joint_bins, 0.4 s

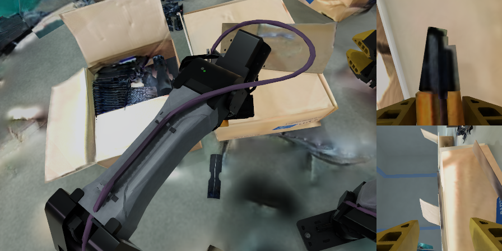R joints -49 104 33 63 -72 81, 347 -383 159, 91 40 -4, -2 -5 -100, 46. L joints -50 103 95 -62 -15 -33, 294 -58 183, 41 -9 -91, -25 -97 -2, 40. Camera 12 -3 720, 44 6 -90, -25 -95 -19

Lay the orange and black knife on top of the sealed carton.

128 128 128 128 128 128 125 131 146 142 132 128 128 0
